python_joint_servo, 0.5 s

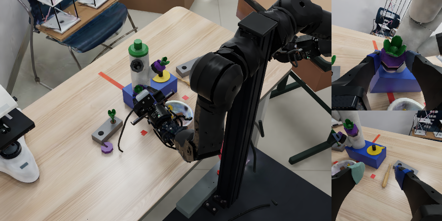R joints -58 42 10 115 31 7 25, 210 -196 210, 89 35 -30, 36 -93 -1, 49. L joints -5 -9 28 58 -30 -9 -39, 343 63 130, 95 -30 4, -29 -87 41, 38. Camera -372 735 1126, 45 -50 -74, -74 -67 0
right.servo_j([-1.016, 0.737, 0.183, 2.006, 0.536, 0.123, 0.428])
right.gripper.move(0.049)
left.servo_j([-0.080, -0.152, 0.481, 1.005, -0.528, -0.160, -0.677])
left.gripper.move(0.038)

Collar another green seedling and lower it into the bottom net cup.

right.gripper.move(0.050)
left.servo_j([-0.093, -0.142, 0.485, 0.976, -0.525, -0.164, -0.691])
left.gripper.move(0.051)
